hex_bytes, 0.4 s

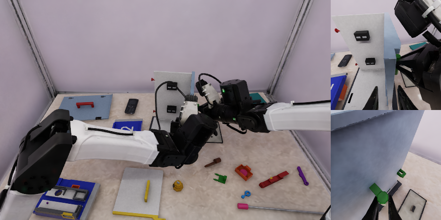R 120 493 580, -52 49 69, 79 -1 61, 14. L 77 473 508, 12 27 96, 99 1 -13, 30. Camera 664, 0 65 76, 100 0 0

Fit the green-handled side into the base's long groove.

800800800800800800FFF80880380180080D805AEC
